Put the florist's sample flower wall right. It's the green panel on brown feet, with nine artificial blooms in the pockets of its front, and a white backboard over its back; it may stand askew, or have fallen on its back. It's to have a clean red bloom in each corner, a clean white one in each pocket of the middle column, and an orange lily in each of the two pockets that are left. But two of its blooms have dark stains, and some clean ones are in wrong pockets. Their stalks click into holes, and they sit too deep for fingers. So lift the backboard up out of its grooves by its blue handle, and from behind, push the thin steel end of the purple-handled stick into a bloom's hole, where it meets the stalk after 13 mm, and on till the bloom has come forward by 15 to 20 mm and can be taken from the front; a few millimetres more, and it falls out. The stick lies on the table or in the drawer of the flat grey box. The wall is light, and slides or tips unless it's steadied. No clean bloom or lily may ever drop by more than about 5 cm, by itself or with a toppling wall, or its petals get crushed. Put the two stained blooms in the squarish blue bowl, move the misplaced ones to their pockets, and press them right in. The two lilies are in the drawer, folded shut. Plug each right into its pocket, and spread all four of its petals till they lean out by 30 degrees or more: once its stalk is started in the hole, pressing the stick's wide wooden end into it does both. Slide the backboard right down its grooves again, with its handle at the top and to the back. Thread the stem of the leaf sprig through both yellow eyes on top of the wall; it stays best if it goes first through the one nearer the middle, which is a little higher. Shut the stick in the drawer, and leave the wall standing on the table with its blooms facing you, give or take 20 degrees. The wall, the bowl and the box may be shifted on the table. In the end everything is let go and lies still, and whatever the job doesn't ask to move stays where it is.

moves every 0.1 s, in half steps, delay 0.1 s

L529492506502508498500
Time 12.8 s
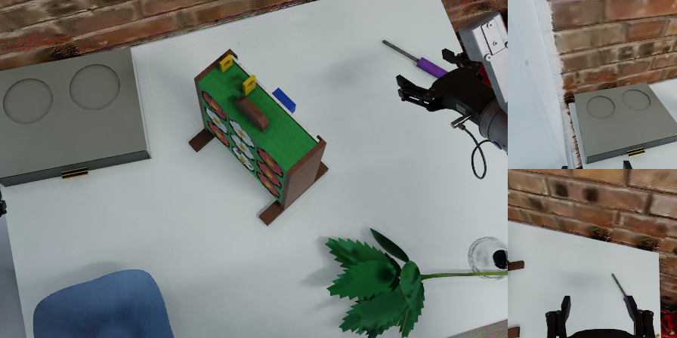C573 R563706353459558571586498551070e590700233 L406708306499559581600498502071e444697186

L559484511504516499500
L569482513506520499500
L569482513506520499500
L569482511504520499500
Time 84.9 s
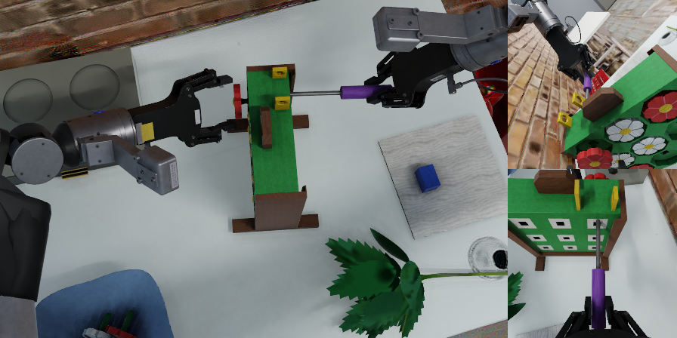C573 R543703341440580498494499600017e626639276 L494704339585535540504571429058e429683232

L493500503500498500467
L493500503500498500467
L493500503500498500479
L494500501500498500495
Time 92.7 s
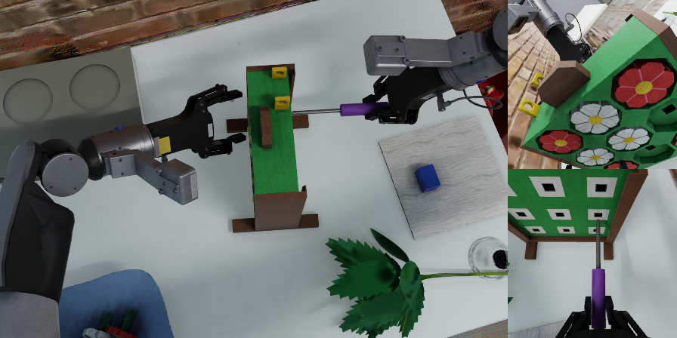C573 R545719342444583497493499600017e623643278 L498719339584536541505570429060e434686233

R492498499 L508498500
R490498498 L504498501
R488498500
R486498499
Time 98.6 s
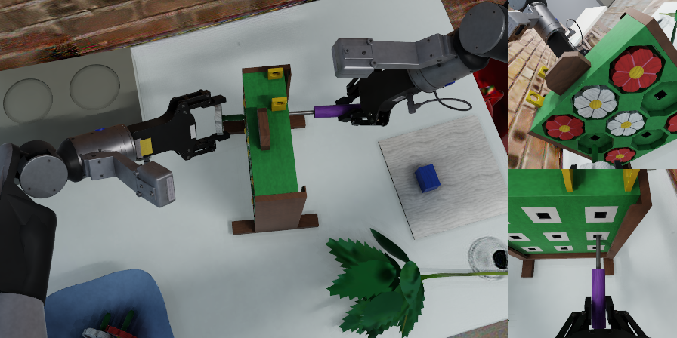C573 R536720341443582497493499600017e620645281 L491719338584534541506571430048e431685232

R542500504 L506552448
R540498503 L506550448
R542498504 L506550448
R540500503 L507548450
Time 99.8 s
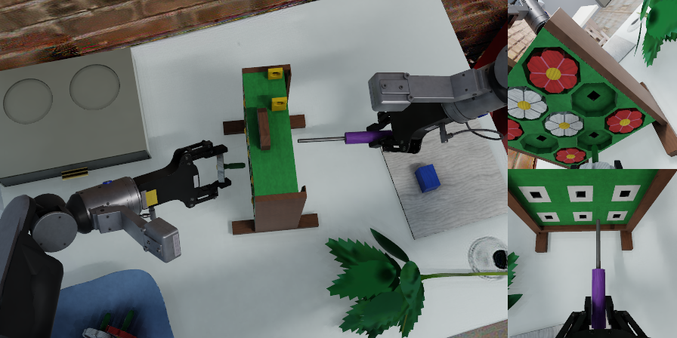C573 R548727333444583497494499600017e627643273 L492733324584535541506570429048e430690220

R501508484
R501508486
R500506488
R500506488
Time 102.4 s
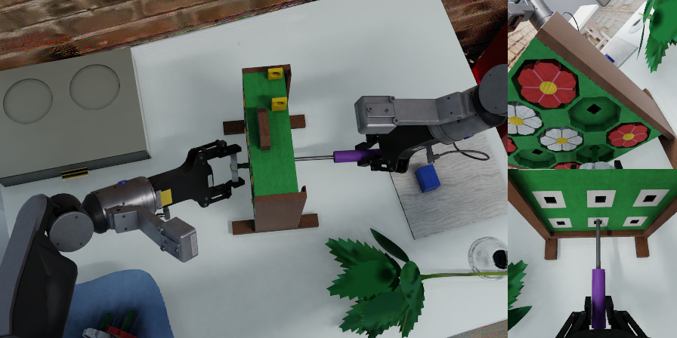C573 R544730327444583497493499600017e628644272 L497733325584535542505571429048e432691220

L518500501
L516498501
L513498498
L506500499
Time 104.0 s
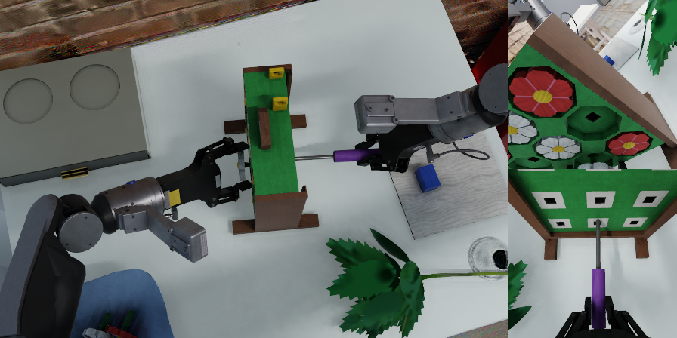C573 R544730328444583497494499600017e628644272 L500733325584535542506570429058e433691220

L480498498
L462498497
L451502499
L471502503
L489502504
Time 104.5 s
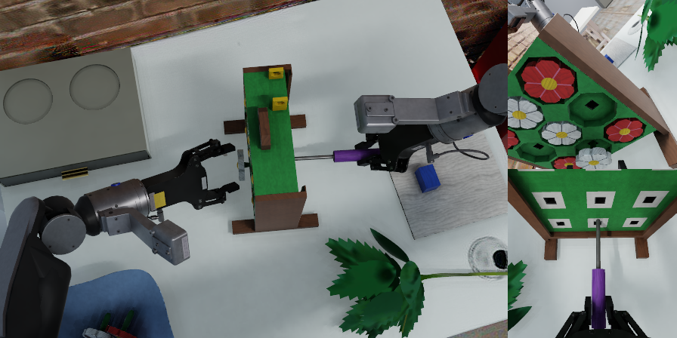C573 R544730328444583497493499600017e628644272 L495732324584534541506571429058e431690220

L498502502500500502467
L498500502500500502467
L498500502500500500479
hold
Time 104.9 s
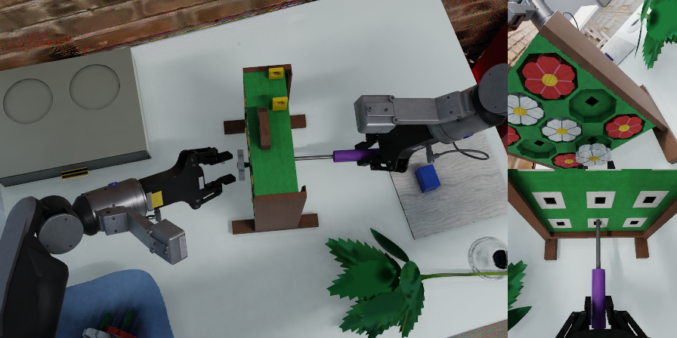C573 R544730328444583497493499600017e628644272 L494733324584535541506571429028e431690220

hold
hold
hold
L509500504
L520500504
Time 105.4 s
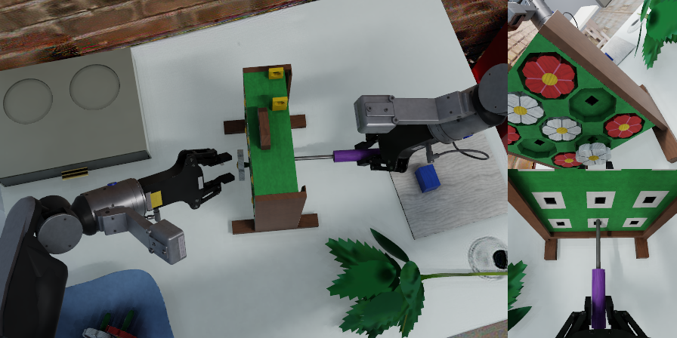C573 R544730328444583497493499600017e628644272 L494733324584535542506571429026e431690220

L524500500
L522498500
L520500500
L521500498
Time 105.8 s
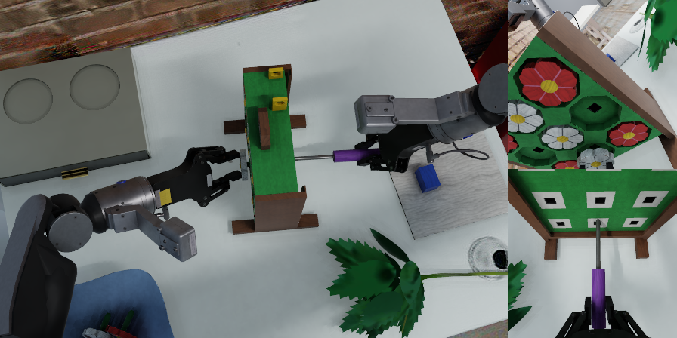C573 R544730328444583497493499600017e628644272 L497733325584535542506571429026e432691220

L521500498
L521500498
L517502497
L511502498
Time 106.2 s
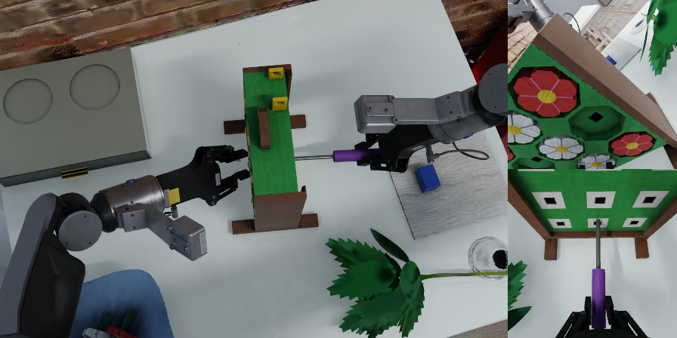C573 R544730328444583497493499600017e628644272 L500732325584535542506571429026e433691221

L507502497
L507502497
L507500497
L507500497
L507500497
L507500497
L507500497
L491500496
L474500495498498500500
R515500505500496500490 L460502497
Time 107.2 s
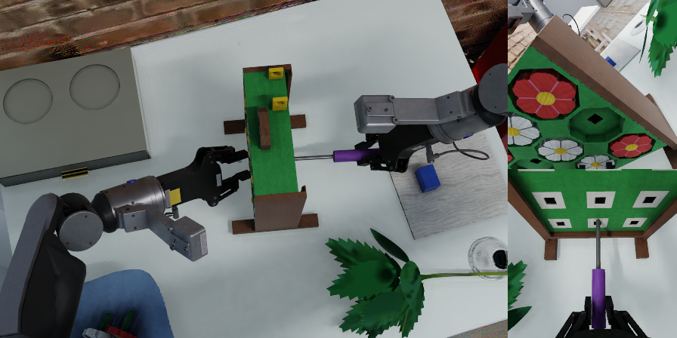C573 R544730328444583497493499600017e628643272 L500732325584534542506570429026e433691221

R529500509500492500490 L452504497500496502500
R524484533516498499490 L451492503497506514500
R510466547535502500490 L448480507493514527500
R501452547540500503490 L446462518494518531500
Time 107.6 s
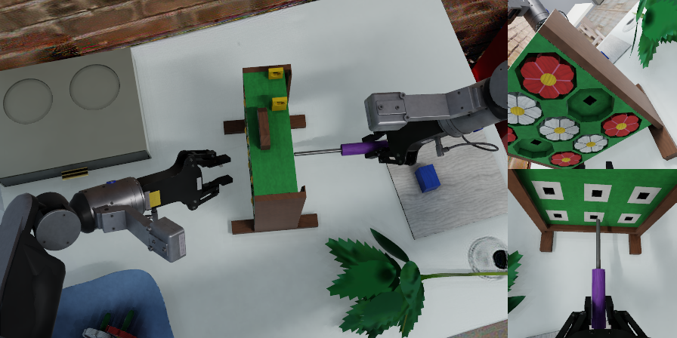C573 R546728331443582502490491599017e629642271 L492732324583541538500568427026e429689221

R502452543538500503490 L448460517496518532500
R502454545538502503490 L448464517496518532500
R500454545538502503490 L448464515494518531500
R503476525520500500490 L446466516494518531500
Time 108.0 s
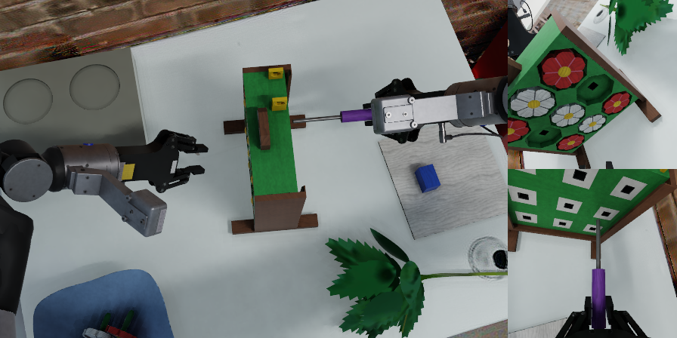C573 R545718341441576526491462592017e632639266 L482726325576561523474561425026e423680230

R505496505 L446468516494518531500e471428556
R506500503 L449474513496520532500e474424554
R506500503 L435482508498520534500
R506500503 L438488507498520530505
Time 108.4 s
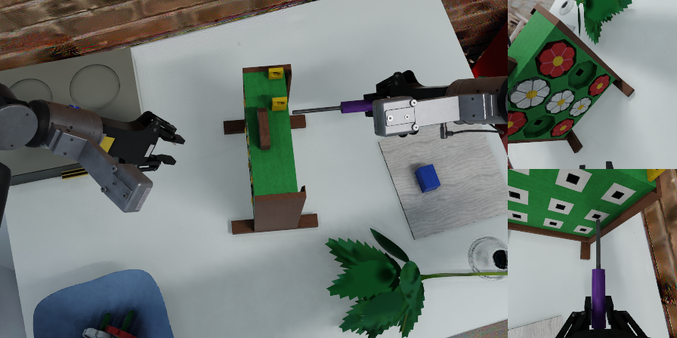C573 R545716343440575529491458590017e633638265 L472721326562578510450549429026e419667241

R506500503 L442492505499522528505
R505500505 L436502502500524531510
R505500505 L431506501502524531507
R504502503 L433512498503524529510
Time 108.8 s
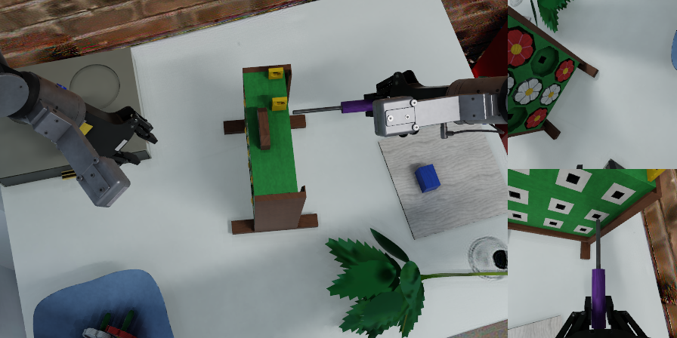C573 R545716343441575529491458590017e633638265 L461721326546589500429537440034e418656248

R504502503 L434514496503524527507
R504502503 L434516494501524527510
R504502503 L436516494501526527507e501466514
R504502503 L442514495503524525510e500468510
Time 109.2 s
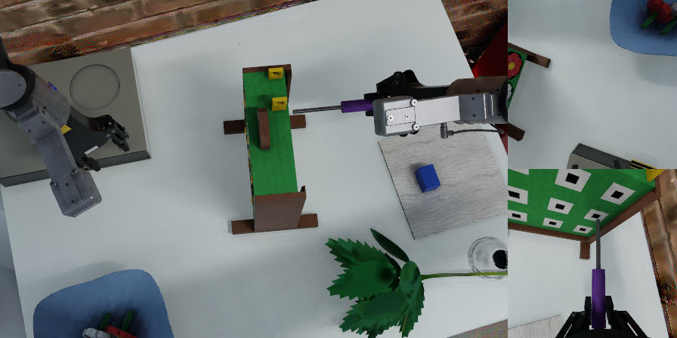C573 R545716343441575529491457590017e633638265 L448725325527596494413522456046e418649252

R504502503 L446510496502518523507
L458508496501514516500
L476504500502508509500
L482504499501506506506e497476504
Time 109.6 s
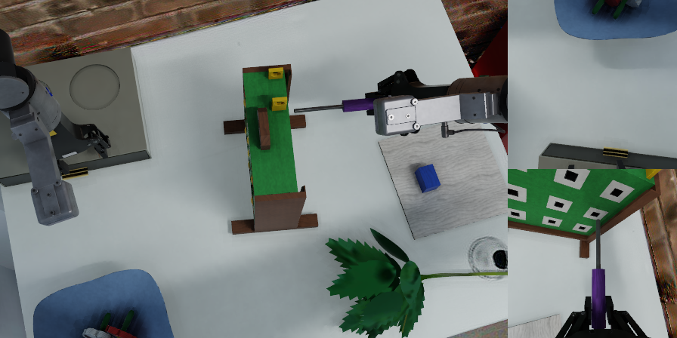C573 R546716343441575530491457590017e633638265 L440727324513599493406510467054e418646253

L478504496500508508506e497470506
L470502498502508513500
L480502500500506508500
L484502499501506504500
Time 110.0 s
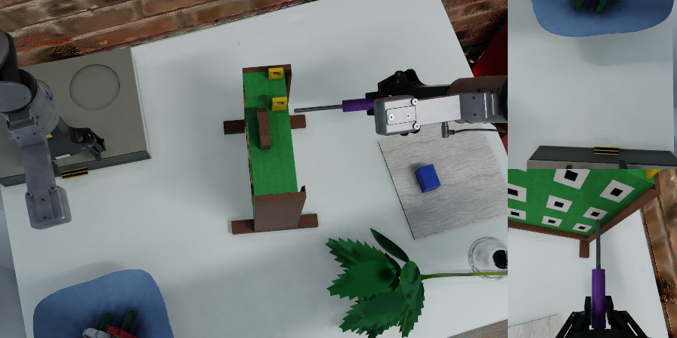C573 R546716343441575530491457590017e633638265 L436728323507600493404505473060e418642254

L484502499501504504500e499476504
L486502497501504504500e499472504
L478498500500506508500
L490498500
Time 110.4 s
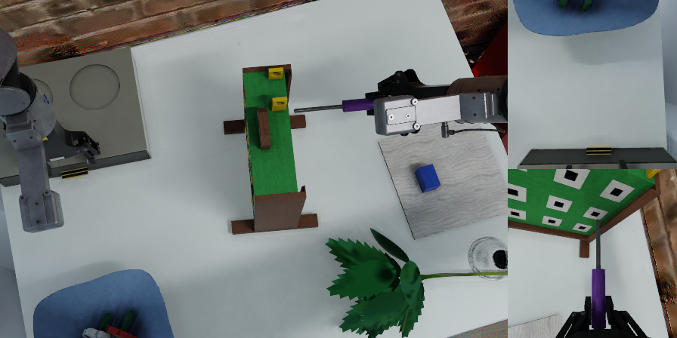C573 R546716343441575530491457590017e633638265 L434729323504600493403502477060e418639254

L496500501
L496500501
L496498501
hold
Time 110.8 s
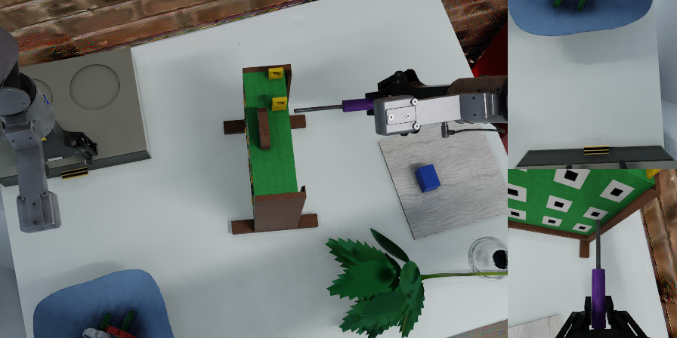C573 R546716343441575530491457590017e633638265 L433729323502600493402501478060e418639255

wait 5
L499522496
L497544493
L500540490
L503532493
L505530497
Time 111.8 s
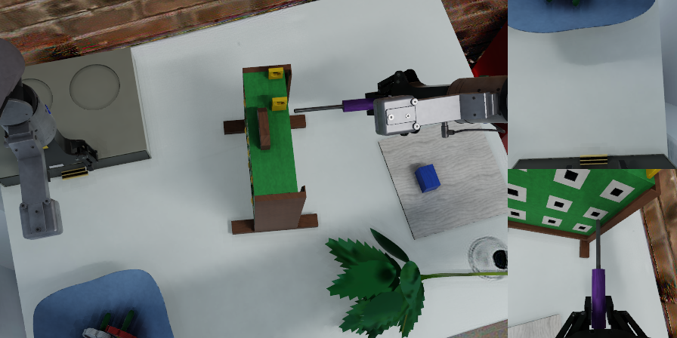C573 R546716343441575530491457590017e633638265 L432735322502600493402501478060e419642254

L503532493e507502505
L503522494e507492507
L494516497
L498514500
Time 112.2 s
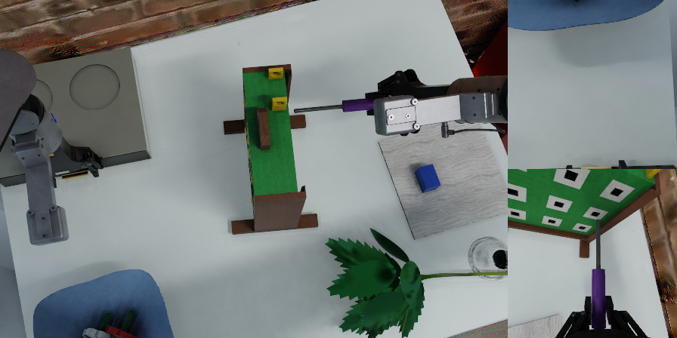C573 R546716343441575530491457590017e633638265 L432740321503600493402501478060e420643255

L502518498
L502518498
L502518498
L502512498e507492507
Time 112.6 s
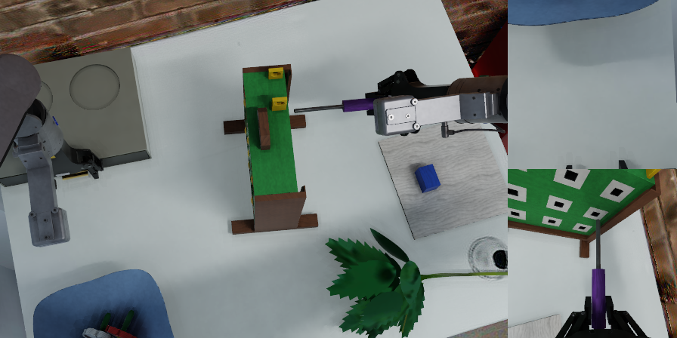C573 R546716343441575530491457590017e633638265 L432743321502600493402501478060e420644255

L502504498500500502481e505484507
L496496501499500504481
L502496500500502500468
L502498500500502500477
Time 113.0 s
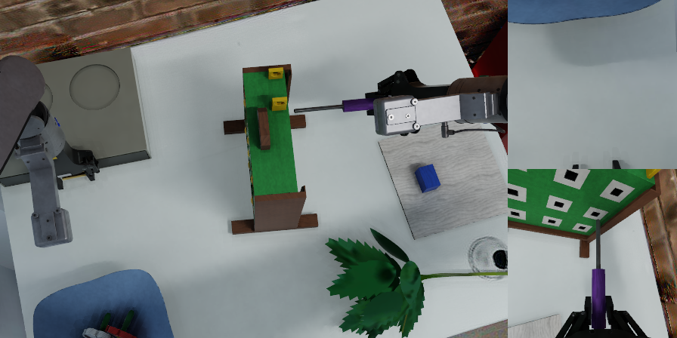C573 R546716343441575530491457590017e633638265 L432744321502600493403500477042e421643256

L500498500500500500480
L500498500500500502481
L498498500500500502481e502490502
hold
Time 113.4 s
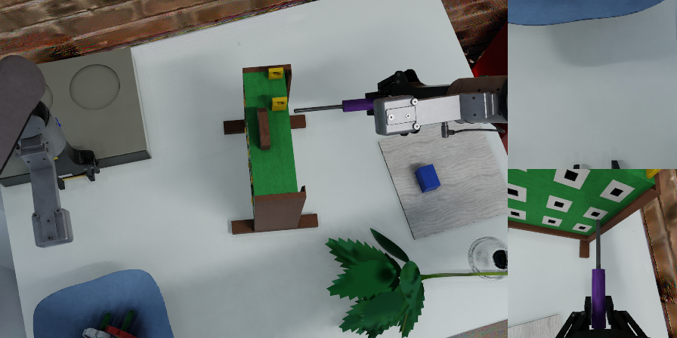C573 R546716343441575530491457590017e633638265 L432744321502600493403501477041e421643256

hold
hold
hold
L502500488
L504502476
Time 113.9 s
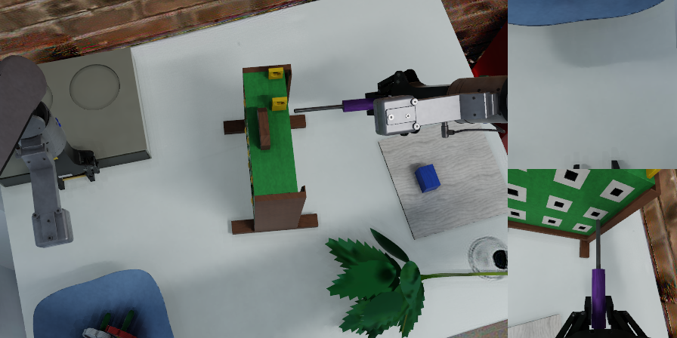C573 R546716343441575530491457590017e633638265 L432743320502600493403500477041e421641256

L508502455
L513502441
L514502434
L514502434
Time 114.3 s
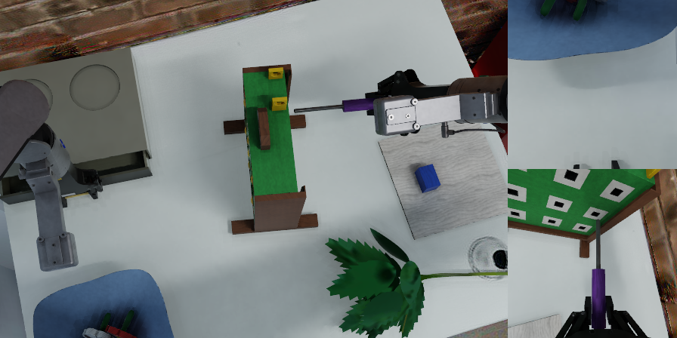C573 R546716343441575530491457590017e633638265 L434744313501600494403500477041e415639252

L514502434
L514502434
L514502437
L512502445
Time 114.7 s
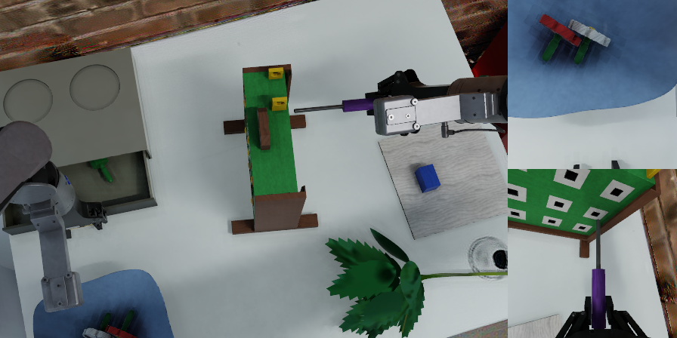C573 R546716343441575530491457590017e633638265 L437744300501600494403499477041e407637243

L510502455
L505502472
L504502478
L504502476
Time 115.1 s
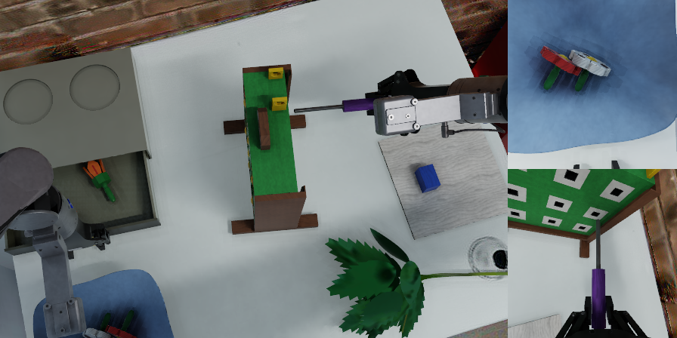C573 R546716343441575530491457590017e633638265 L438743293501600493403500478041e404636239

L506502477
L506502481
L504502480
L504502480
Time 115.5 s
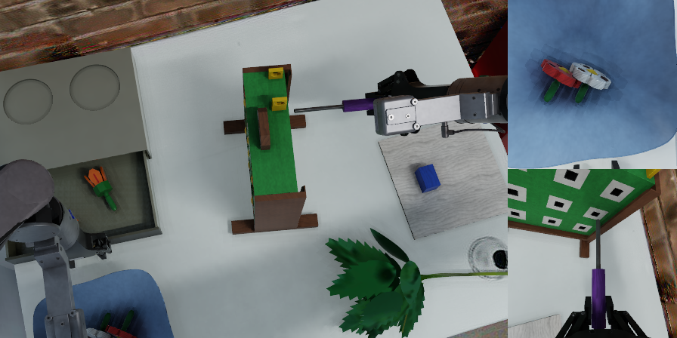C573 R546716343441575530491457590017e633638265 L439743289501600493403500478041e403635236

L505502483
L505502485
L502502490500500498514
L501502494500500498514
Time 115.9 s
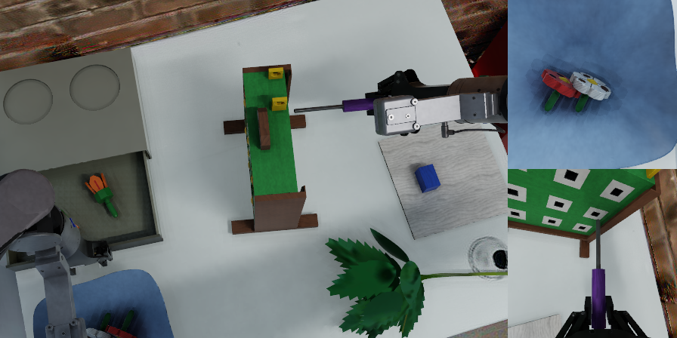C573 R546716343441575530491457590017e633638265 L440743287501600493403500478041e402635235

L503502496498500500511
L505502497
L505502497
L502502498
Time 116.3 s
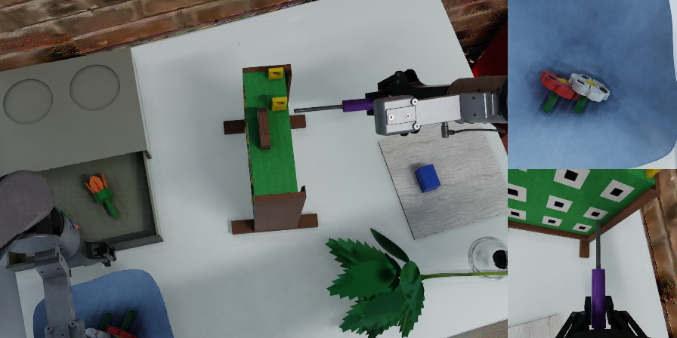C573 R546716343441575530491457590017e633638265 L439744286501600493402499478053e402635235

L502502498
L504502499
L505502497
L505500497
L503500496
L504502499
L504502499
L505502497
L503502496
L503502496
L505502497
L505502497
L505502497
L505502497
L505502497
L505502497
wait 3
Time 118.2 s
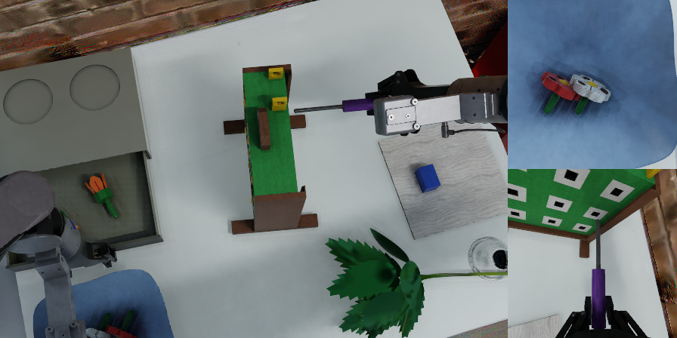C573 R546716343441575530491457590017e633638265 L440744286501600493402500478053e401635235

hold
L506470503
L511440504
L509432530504494501500
L507440548504488501500
L502462565504482501492
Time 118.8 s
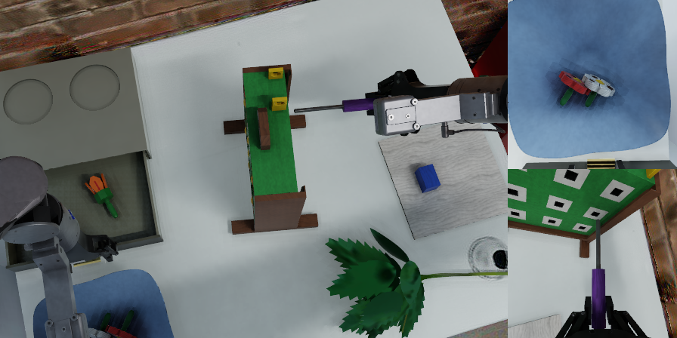C573 R546716343441575530491457590017e633638265 L442734288502600492403500474053e402631235

L496478577504478501492
L492486574504476503495
L496488556502484502500
L497490546502488502493e523486531
